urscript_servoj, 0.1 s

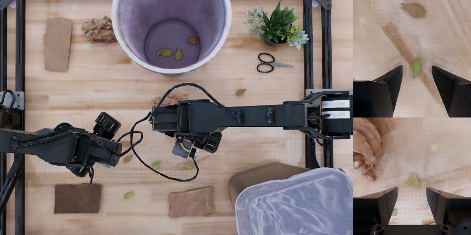R joints 0 119 81 -45 -18 -66, -55 -54 27, -32 13 -94, -38 -92 1, 44. L joints -13 94 50 -39 3 22, -74 187 23, -8 -10 -99, -82 58 1, 43. Camera -12 -25 856, 2 -1 -100, -1 -100 1
servoj([0.0003, 2.0702, 1.4116, -0.7823, -0.3225, -1.1508]) # right
rq_move(113) # right
servoj([-0.2351, 1.6484, 0.8678, -0.6754, 0.0569, 0.3798]) # left
rq_move(117) # left

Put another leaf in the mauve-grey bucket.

servoj([0.0008, 2.0889, 1.3911, -0.7443, -0.3227, -1.1501]) # right
rq_move(115) # right
servoj([-0.2292, 1.6653, 0.8546, -0.6472, 0.0655, 0.4412]) # left
rq_move(116) # left
